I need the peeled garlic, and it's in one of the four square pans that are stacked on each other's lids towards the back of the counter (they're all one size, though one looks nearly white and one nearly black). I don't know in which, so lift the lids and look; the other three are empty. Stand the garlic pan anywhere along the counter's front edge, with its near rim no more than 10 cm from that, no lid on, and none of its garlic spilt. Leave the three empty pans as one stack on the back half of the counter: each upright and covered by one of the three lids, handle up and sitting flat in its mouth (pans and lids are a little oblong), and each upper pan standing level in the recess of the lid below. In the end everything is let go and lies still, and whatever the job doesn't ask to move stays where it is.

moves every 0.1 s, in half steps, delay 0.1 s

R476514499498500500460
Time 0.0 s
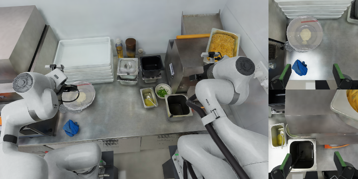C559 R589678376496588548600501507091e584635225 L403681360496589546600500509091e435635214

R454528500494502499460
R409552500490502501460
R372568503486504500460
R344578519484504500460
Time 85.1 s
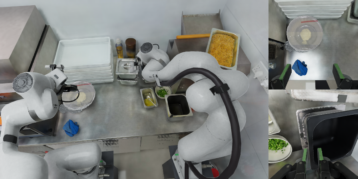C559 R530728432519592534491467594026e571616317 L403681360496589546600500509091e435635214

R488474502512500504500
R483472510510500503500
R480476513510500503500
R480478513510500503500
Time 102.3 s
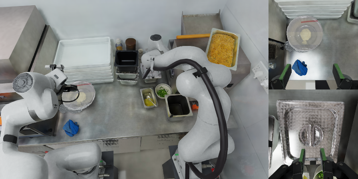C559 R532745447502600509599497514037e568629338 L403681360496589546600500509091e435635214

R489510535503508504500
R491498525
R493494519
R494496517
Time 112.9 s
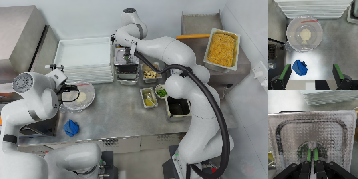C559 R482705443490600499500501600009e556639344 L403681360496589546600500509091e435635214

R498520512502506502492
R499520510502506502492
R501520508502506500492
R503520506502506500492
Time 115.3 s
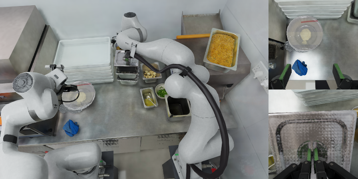C559 R482711445490599501503499600009e556639345 L403681360496589546600500509091e435635214

R500500498498500500517
R500500498498500500517
R500500498498500500507
hold
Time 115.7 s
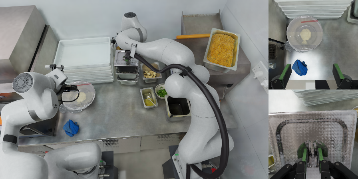C559 R482711445490599501503499600026e556639345 L403681360496589546600500509091e435635214

hold
hold
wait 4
R500472500
R500448500
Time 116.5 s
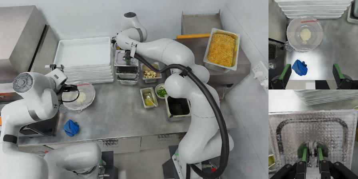C559 R483711445490600500503500600026e557639345 L403681360496589546600500509091e435635214

R506438501499514504500
R510438501499526508500
R518454498496548512500
R527468498494564515500
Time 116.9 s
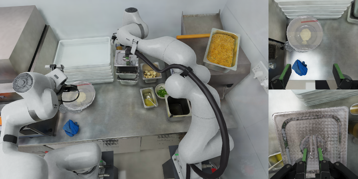C559 R484703445488599500511502599026e557638344 L403681360496589546600500509091e435635214

R535484495494576517500
R537492497496582518500
R539496493498584518500
R542498489498584518500
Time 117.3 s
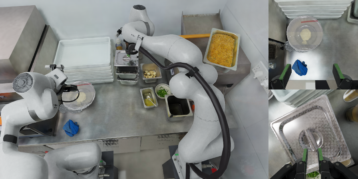C559 R488700445480598500545509589026e561633340 L403681360496589546600500509091e435635214

R546498486498588518500
R551496485495592520500
R553498483496590518500
R553498483496588518500
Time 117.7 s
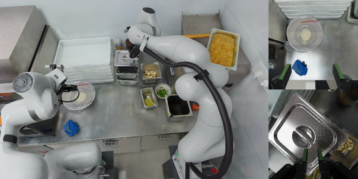C559 R494699445472596506578519560026e565626333 L403681360496589546600500509091e435635214

R549500482498586518500
R547502482498586518500
R545504482498586518500
R543504482498586518500
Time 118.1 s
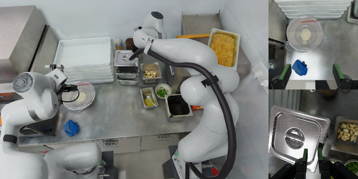C559 R501699445469594515594528520026e568620325 L403681360496589546600500509091e435635214

R541506481498584516500
R539508481498582514500
R543514480501582510500
R549520480503584504500
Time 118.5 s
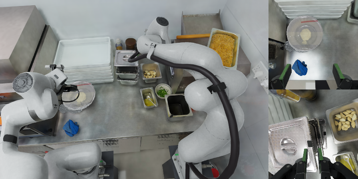C559 R508700443470592524591535478026e570616319 L403681360496589546600500509091e435635214

R551528479506586499500
R547532478508586497500
R539540477508580499500
R535546477508576501500
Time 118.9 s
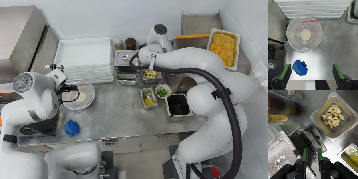C559 R516705442484593534572534440026e570614314 L403681360496589546600500509091e435635214

R538574473508566501500
R540598469508558501500
R540636461508558501500
R536664456508560501500
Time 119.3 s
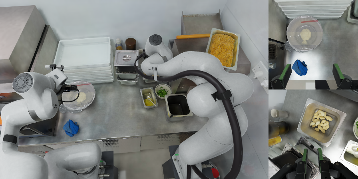C559 R525716438499592538546534418026e570614313 L403681360496589546600500509091e435635214

R526668459506558503500
R515662464505554505500
R501622476505540505500
R493588489505528505500
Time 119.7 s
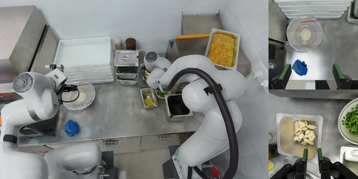C559 R533740430513592537518534408026e567617319 L403681360496589546600500509091e435635214

R484548498505512505500
R479522503506502503500
R477506507506496503500
R475502509506494503500
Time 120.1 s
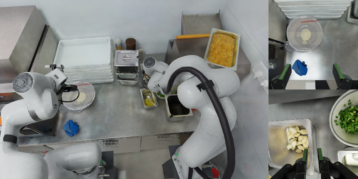C559 R535748428517592535507535406026e565619322 L403681360496589546600500509091e435635214

R475502509506494503500
R475502507506494503500
R477504505504494503500
R485506504
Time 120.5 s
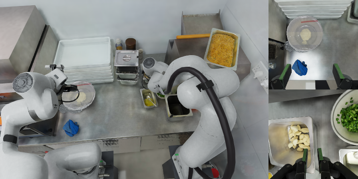C559 R533747429516591537508536407026e564619322 L403681360496589546600500509091e435635214

R492506503
R497504504
R499502504
hold
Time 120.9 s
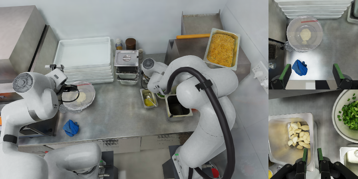C559 R531748429515591538509537408026e564619323 L403681360496589546600500509091e435635214

hold
hold
hold
hold
R502506500500500500511
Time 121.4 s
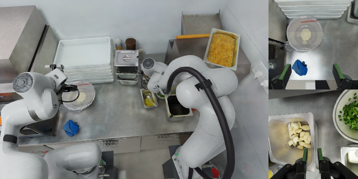C559 R531748429515591538509537408026e564620323 L403681360496589546600500509091e435635214

R504512503500502500511
R503516504500502500508
R503520506
R503520508
